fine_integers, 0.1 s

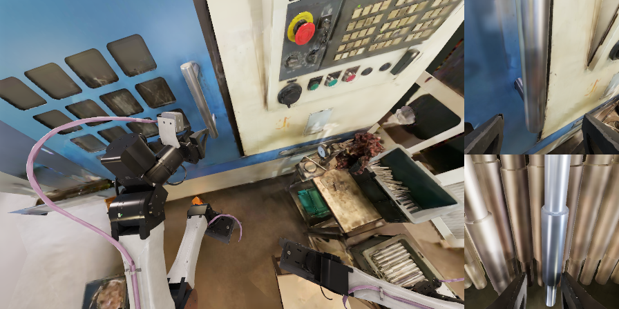R 11 -603 18, -12 15 -98, -74 -67 -1, 25. L 229 231 551, 95 -6 -32, -2 -99 13, 59. Camera 55 -6 890, 35 29 -89, 33 -93 -17
1120,-60336,1824,-27769,12337,2593,2518,22854,23112,55142,24555,860,17607,5918

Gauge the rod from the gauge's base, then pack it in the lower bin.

2868,-60099,8859,-28135,11979,2223,2064,22844,23116,55129,24571,874,17581,6026
